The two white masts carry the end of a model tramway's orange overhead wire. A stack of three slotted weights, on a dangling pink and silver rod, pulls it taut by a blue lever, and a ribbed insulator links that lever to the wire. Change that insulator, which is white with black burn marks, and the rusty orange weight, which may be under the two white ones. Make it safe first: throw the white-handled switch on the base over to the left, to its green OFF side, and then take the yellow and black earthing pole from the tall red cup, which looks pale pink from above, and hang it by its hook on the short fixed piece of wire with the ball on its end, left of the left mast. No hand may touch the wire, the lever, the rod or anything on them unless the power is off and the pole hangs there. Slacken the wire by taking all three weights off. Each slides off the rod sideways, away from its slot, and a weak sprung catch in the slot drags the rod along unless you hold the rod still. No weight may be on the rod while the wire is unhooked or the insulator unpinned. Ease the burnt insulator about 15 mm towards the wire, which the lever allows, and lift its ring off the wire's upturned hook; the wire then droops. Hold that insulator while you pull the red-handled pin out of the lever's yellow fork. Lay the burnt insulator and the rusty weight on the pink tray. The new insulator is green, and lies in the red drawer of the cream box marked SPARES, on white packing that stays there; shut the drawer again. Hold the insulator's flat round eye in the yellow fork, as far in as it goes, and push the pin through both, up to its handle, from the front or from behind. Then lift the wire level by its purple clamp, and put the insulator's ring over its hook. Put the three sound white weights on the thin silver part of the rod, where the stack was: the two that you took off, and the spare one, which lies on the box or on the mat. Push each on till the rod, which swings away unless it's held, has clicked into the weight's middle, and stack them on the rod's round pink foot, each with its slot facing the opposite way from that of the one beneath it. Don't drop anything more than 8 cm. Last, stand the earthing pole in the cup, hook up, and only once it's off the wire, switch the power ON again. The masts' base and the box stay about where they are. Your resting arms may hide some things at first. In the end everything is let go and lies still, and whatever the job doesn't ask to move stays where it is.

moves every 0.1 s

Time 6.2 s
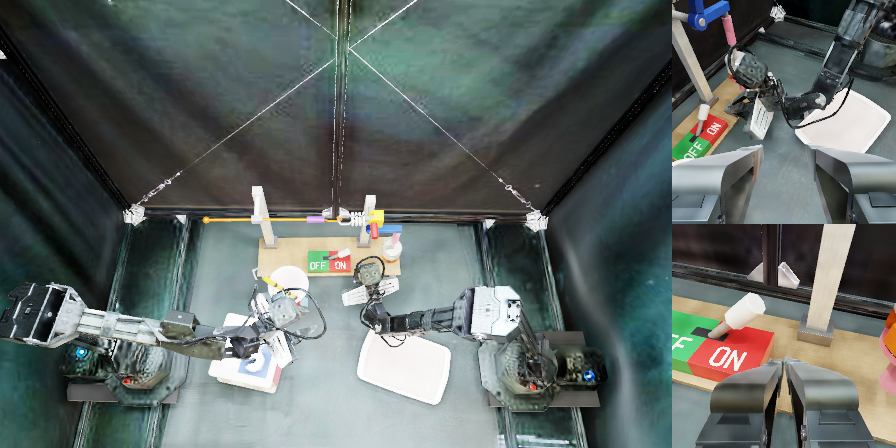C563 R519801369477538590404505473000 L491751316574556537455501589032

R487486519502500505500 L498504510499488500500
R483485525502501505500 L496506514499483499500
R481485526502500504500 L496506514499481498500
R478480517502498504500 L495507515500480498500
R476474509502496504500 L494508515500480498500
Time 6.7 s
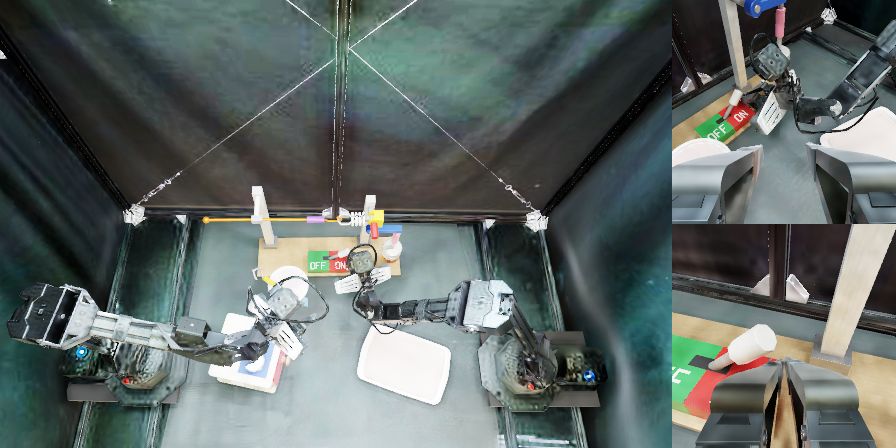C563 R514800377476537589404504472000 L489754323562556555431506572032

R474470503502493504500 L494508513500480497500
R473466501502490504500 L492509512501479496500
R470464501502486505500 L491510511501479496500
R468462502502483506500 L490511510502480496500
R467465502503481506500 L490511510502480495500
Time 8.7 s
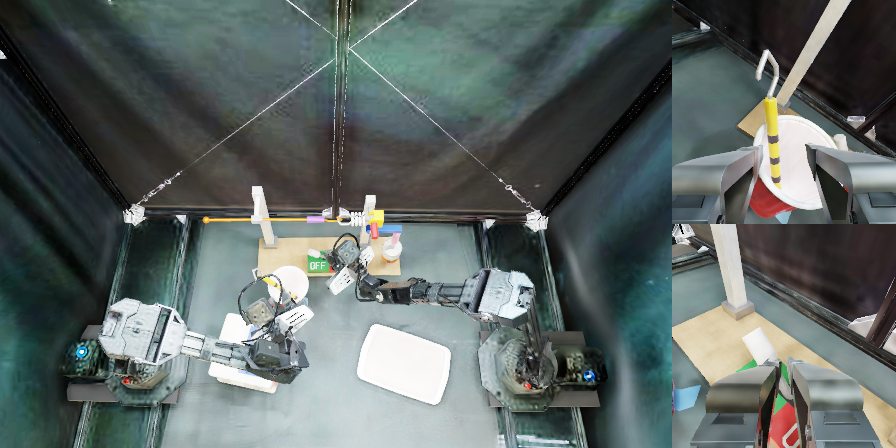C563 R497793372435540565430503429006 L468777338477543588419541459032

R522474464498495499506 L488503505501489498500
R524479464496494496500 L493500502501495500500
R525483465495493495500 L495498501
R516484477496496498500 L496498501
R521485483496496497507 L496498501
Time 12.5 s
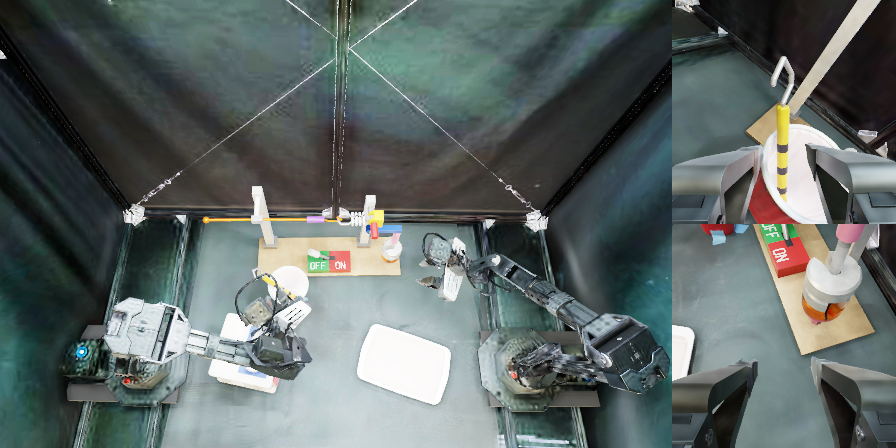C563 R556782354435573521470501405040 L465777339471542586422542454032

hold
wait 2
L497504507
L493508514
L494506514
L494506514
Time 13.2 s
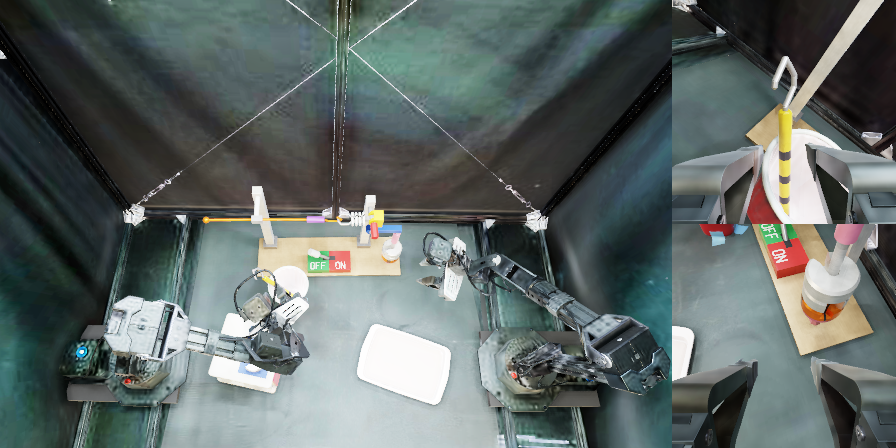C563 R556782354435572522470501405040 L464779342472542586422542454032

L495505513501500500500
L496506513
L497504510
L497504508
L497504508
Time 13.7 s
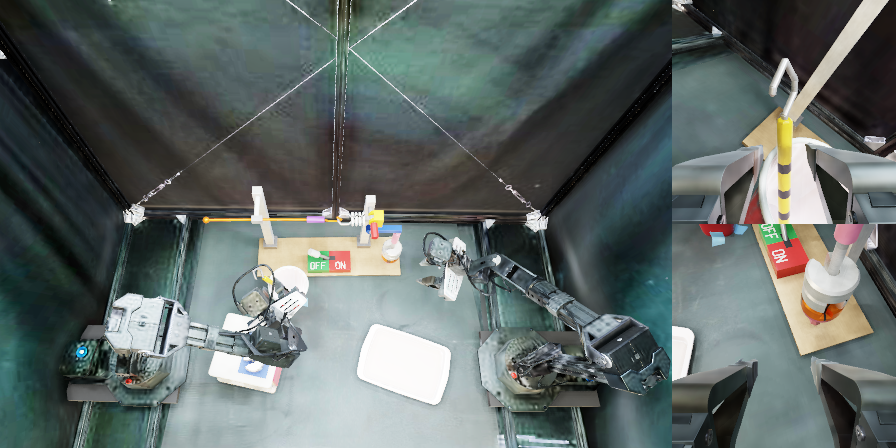C563 R556782354434572522470501405040 L462781346472541587421542455032

L497504509
L496505509
L496505509
L498504507
L499503504
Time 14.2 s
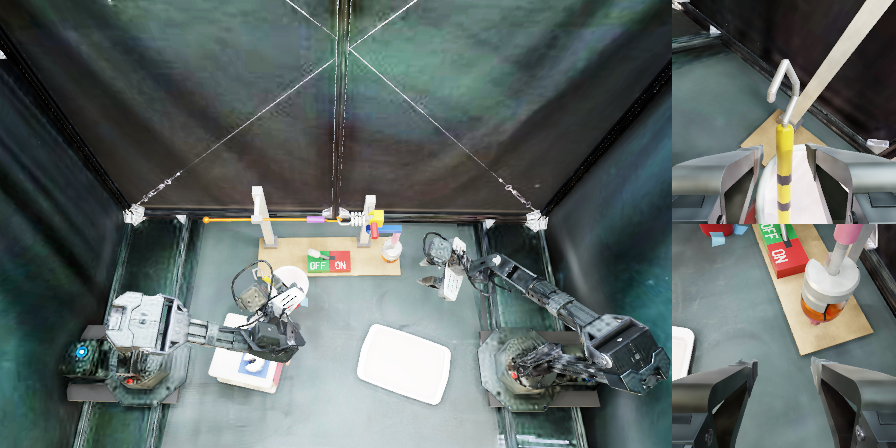C563 R556782354434572522470501405040 L462782349472541587421542455032

L499502502
L499501502
L499501502
L500501502
L499502502
L499501502
L499502502
L499501502
L499501502
L499501502
L499501502
L499501502
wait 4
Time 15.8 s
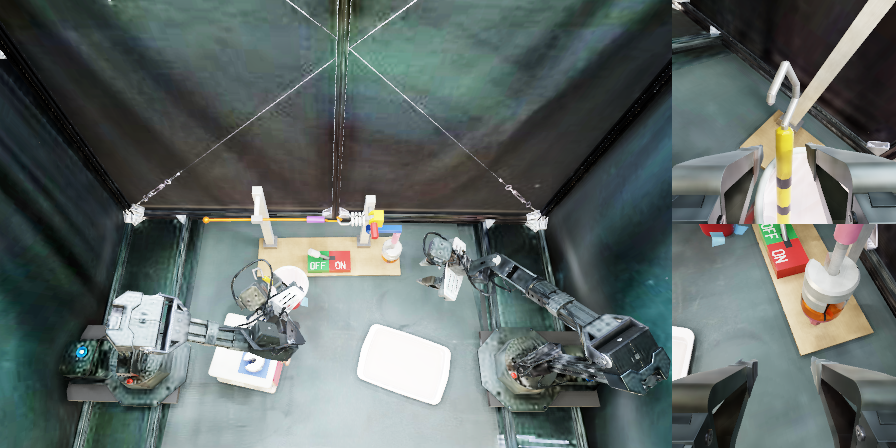C563 R556782354434572522470501405040 L461782350472541587422542454032

L500501500500500500468
L500501500500500500468
L500501500500501500482
L501501500500501500489
L500501499499500500489
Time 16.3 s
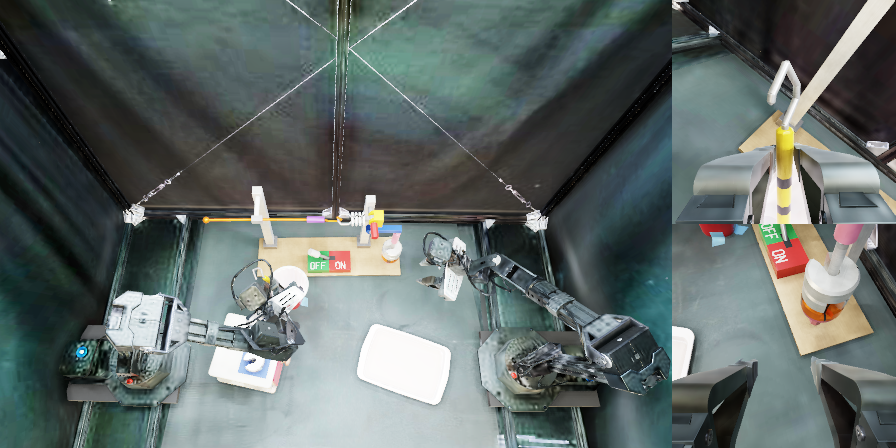C563 R556782354434572522470501405040 L461782350472541587422543455012

L500501499499500500489
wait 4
L503492499500500505490
L506483498501500510490
L509472498503500512490
L510467498504500513490
L511457499504500513490
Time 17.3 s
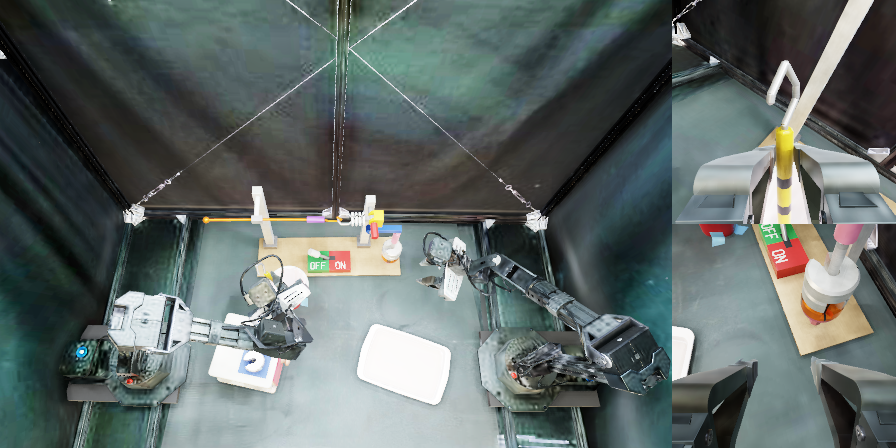C563 R556782354434572522470501405040 L463773350465535587416530455012

L513449498504501514490
L513442497504501514490
L513437497505500513490
L505436502506501511490
L498438507506503510490
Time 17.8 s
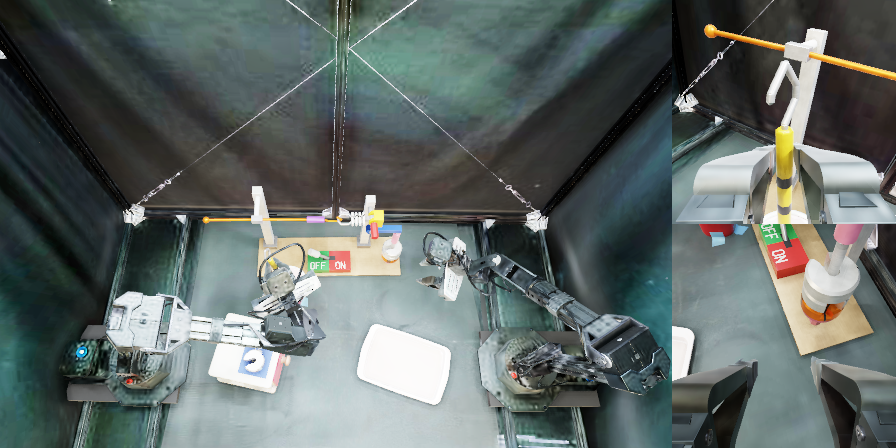C563 R556782354434572522470501405040 L466750350460522589410510457012

L485461514506506506490
L476482520506507504490
L476496520505506503490
L477508519504507503490
L479517518503509502490
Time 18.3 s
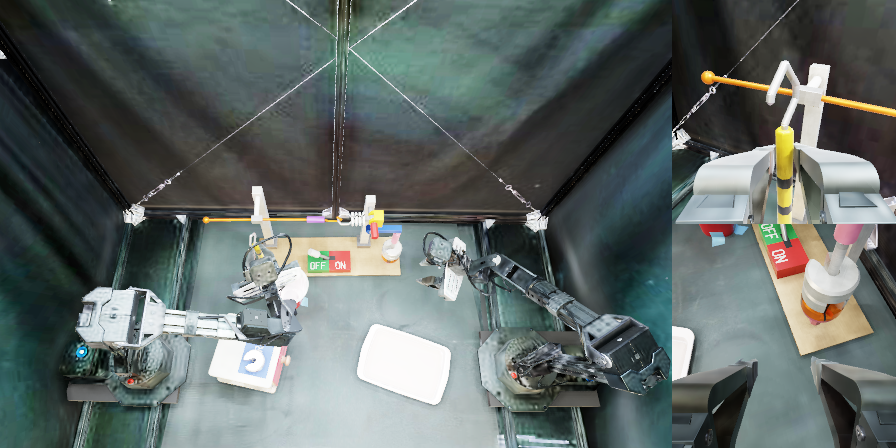C563 R556782354434572522470501405040 L456747358467514594406505467012

L480521517503509503490
L481524519502509502490
L483526521501510502490
L483528522500511502490
L489519516500508501490
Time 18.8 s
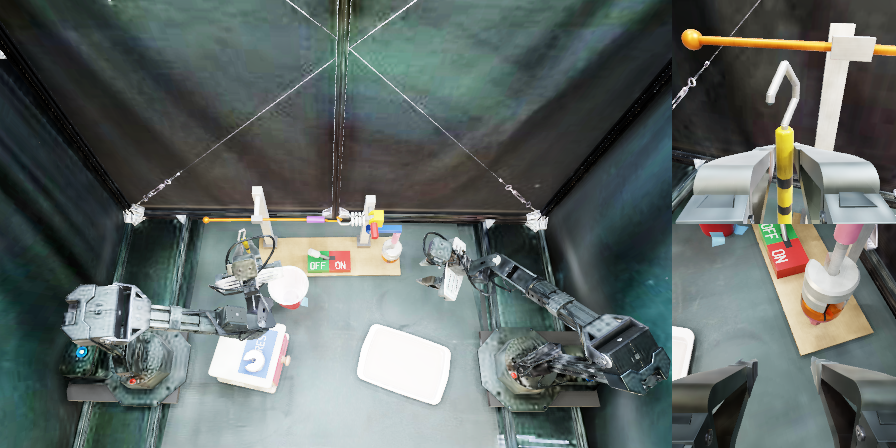C563 R556782354434572522470501405040 L448758366480512597402502479012

L489511521500509502490
L489506526500511502490
L487505529500511502490
L492502519500508501490
L497492513501506501490
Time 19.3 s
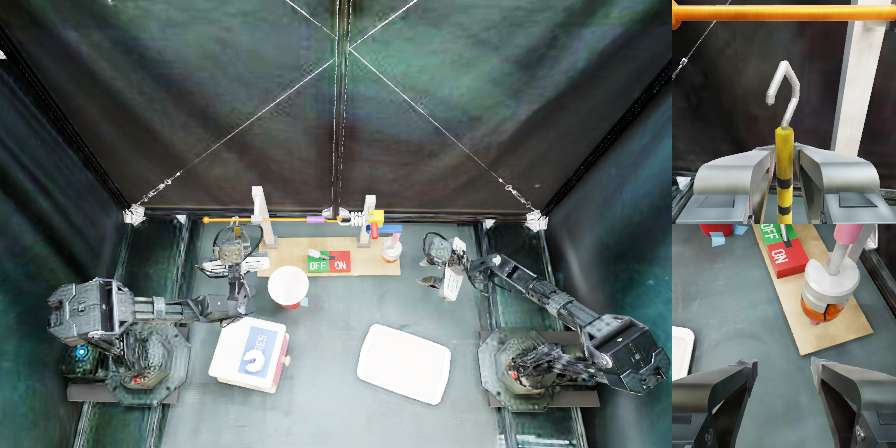C563 R556782354434572522470501405040 L443761376492513599400500492012

L499482510501506501490
L499474508502504501490
L499472505
L502481501
L503489501
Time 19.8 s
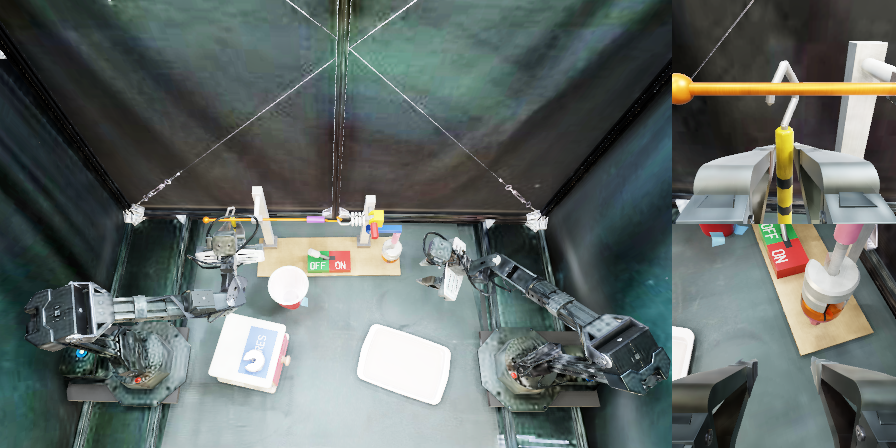C563 R556782354434572522470501405040 L442753378496512599400498496012

L504495501
L504496501
L504496501
L504497501
L504497501
L503496501
L504497501
L504497501
L503496501
L503496501
L503496501
L504497501
L504497501
L503498501
L503498501
L503498501
L503498501
L502499500
L502499500
L503499500
L503499500
L502499500
L502499500
L501495499
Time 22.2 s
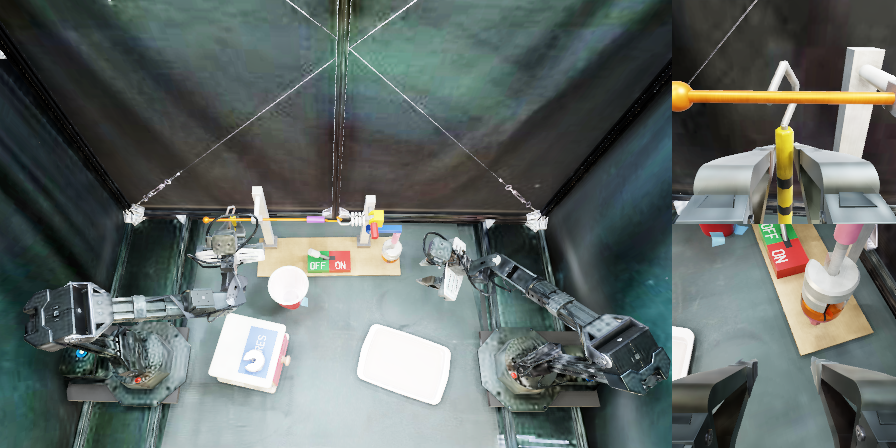C563 R556782354434572522470501405040 L442752378496512599400499496012

L500491497
L499488496500499500490
L499487496
L499488493
L499489491501499499490
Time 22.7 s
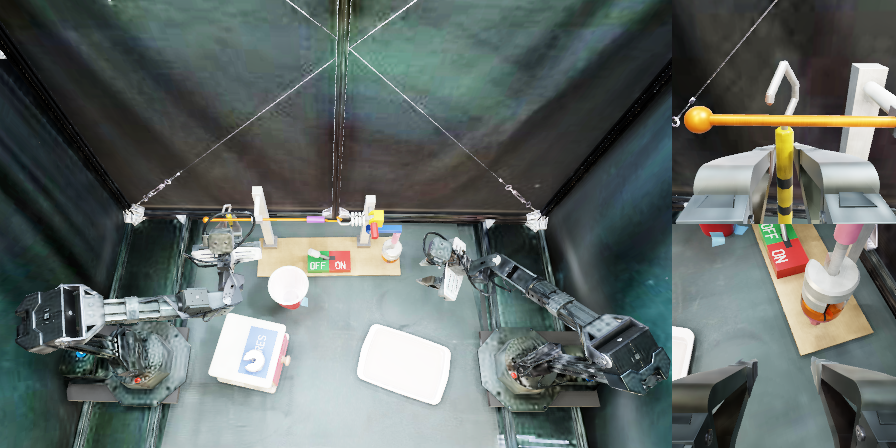C563 R556782354434572522470501405040 L440748377494512599400498494012

L498493489
L498495488
L497499488
L496503489
L497508492
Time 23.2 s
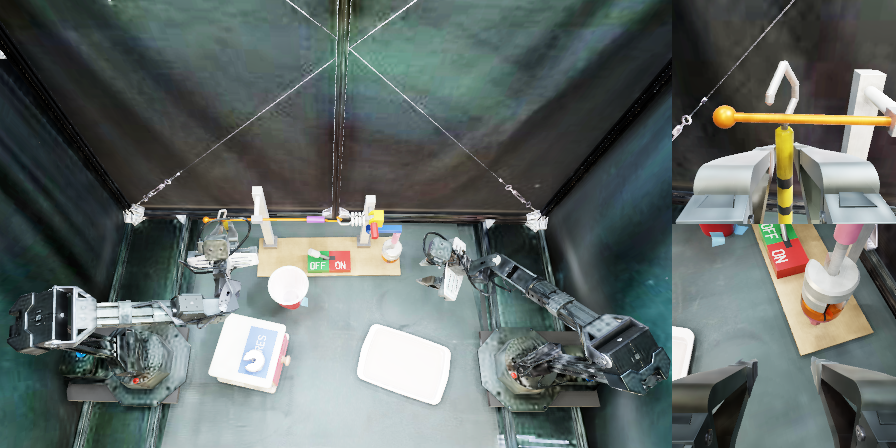C563 R556782354434572522470501405040 L439747373493511599400499493012

L498510495
L500511497
L501512497
L502512497
L502512498
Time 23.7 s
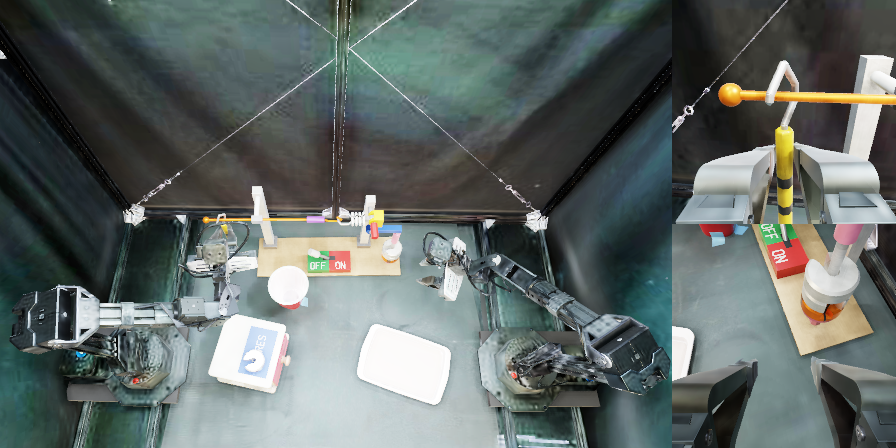C563 R556782354434572522470501405040 L438751372493512599400500493012

L502510498
L502507498
L502504498
L502503499
L502503499
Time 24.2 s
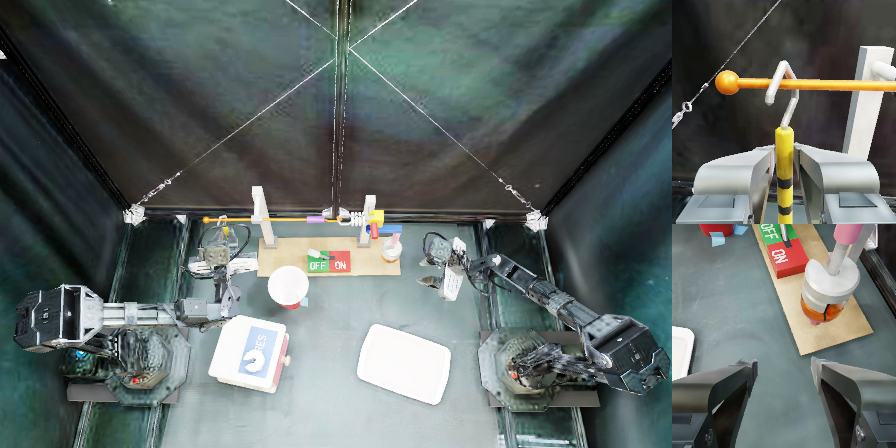C563 R556782354434572522470501405040 L438752372493512599400500493012

L501502499
L501502499
L501502499
L501502499
L501502499
L501502499
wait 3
R497497507500495502500 L500501499500501500515
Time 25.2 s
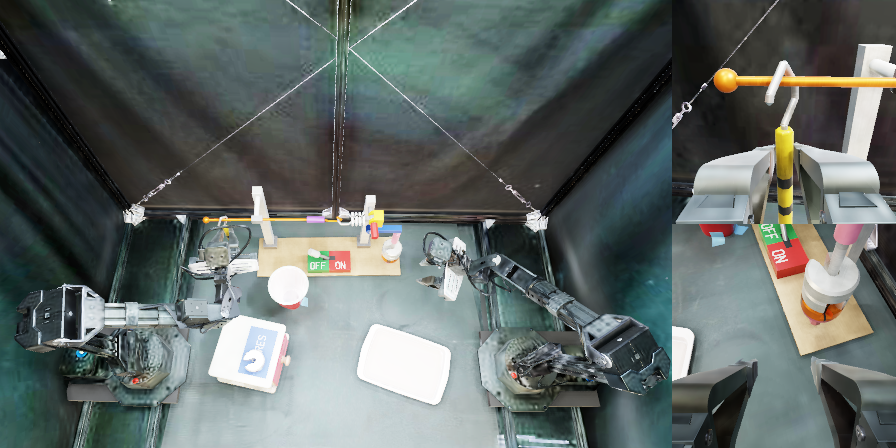C563 R556782354434572521471501404040 L438753372493511599400499493012

R494494514499490505500 L500501499500501500515
R493492523498487508509 L501500499500501500512
R492492526498486511509
R492494526498485513510 L501497489
R492495523499485514505 L501496478
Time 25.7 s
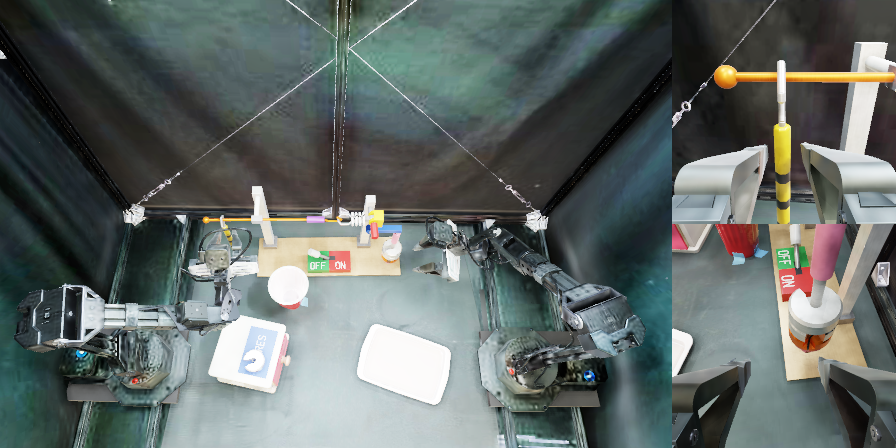C563 R553780363422563504493498400052 L439753370494511599400499494025

R493497521499486515508 L503495469
R494499520500486515506 L503495468
R494500517500488515508 L516500479499502500500
R495500515500490514505 L529504490498504500500
R496500511500492511500 L532506498498504500500
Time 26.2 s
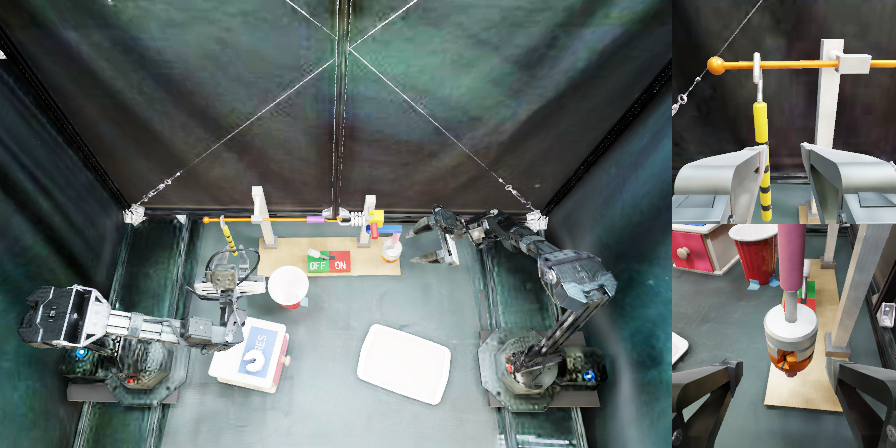C563 R550781370412546488512498401063 L445753360498512599400497498025

R494499508501495508500 L535507500498505500500
R491498505501496506500 L540506501498507499500
R488498503501497506500 L544507501498508499500
R489497500501497505500 L533504501498505499500
R487497497501498503500 L532505502499505499505
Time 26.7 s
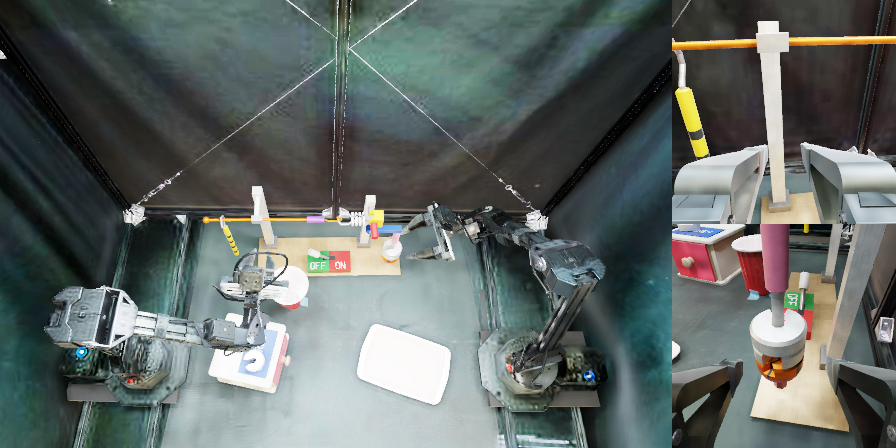C563 R547782373409539485516500401063 L461757359507514599400496508026

R486497496 L536505502499506498505
R484497496 L541507503499507499500
R487497496 L532504503499505498500
R487497497 L532503504499505498500
R486497497 L535504504499505498500
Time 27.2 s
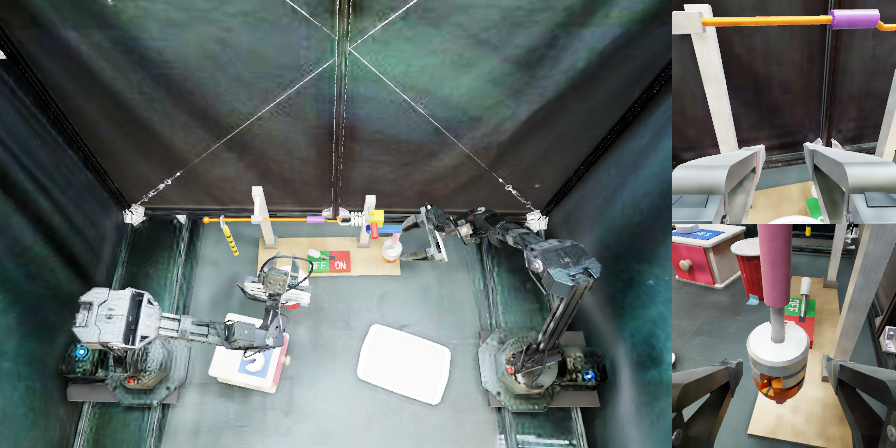C563 R543782372409539485517501401063 L476762359517516597402495518029

R485498496 L538506505499506498500
R487497496 L530503504499505498500
R492497497 L526502505500504498500
R496497498 L523501504500503498500
R498496499 L522500505500503498500
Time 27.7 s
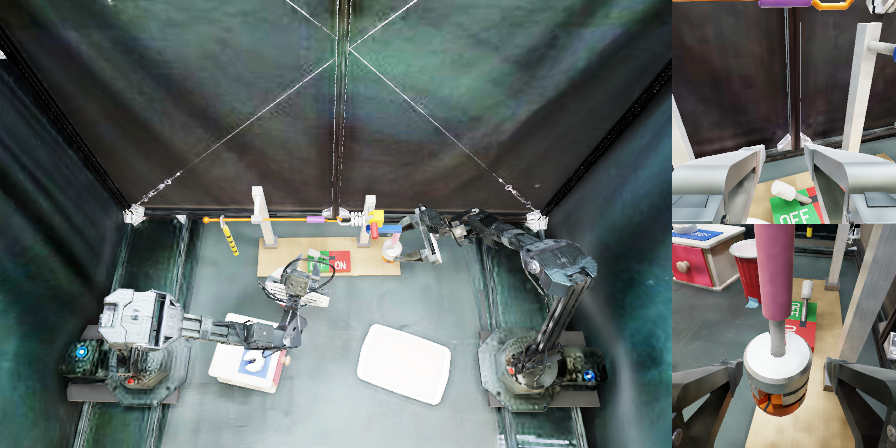C563 R539782371409539485517501402063 L488766359525516596404495526029

R498496499 L518499505499502497500
R498496499 L515498505499502497500
R498497499 L512496505
R498497499 L510496504
R499497499 L509495505500500498500
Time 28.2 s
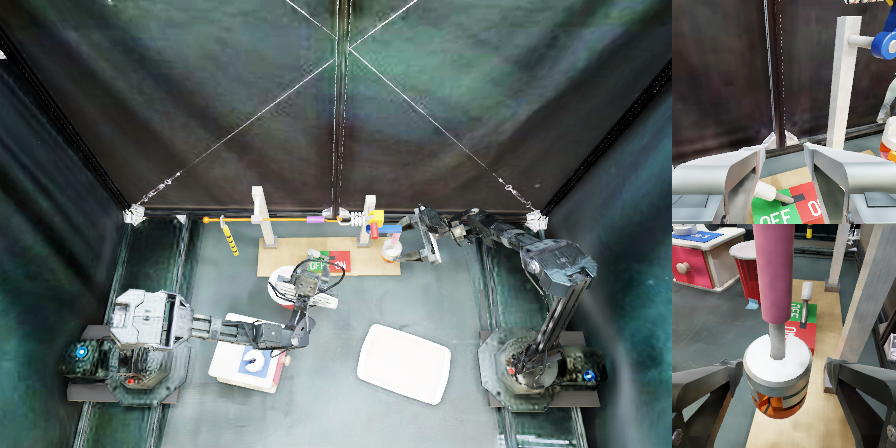C563 R539782371409538484517501402063 L494768359528517595404495529029

R499498499 L509495505500501498500
L509495504
L507494505
L504493505
L502492505
